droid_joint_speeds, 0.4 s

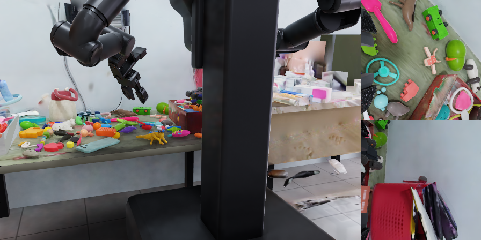R joints 72 -6 -7 -149 -9 -2 5, 265 -231 287, 95 13 -28, 13 -99 -1, 82. L joints 18 41 -13 -138 4 59 -21, 346 175 127, 51 -36 -78, -72 -67 -17, 38. Camera -1040 453 405, 91 -31 -26, -32 -95 0

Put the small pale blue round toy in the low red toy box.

[0.00, 0.00, 0.00, 0.00, 0.00, 0.00, 0.00, 0.00, -0.64, 0.34, -0.63, 0.11, -0.14, 0.08, -0.43, 0.53]
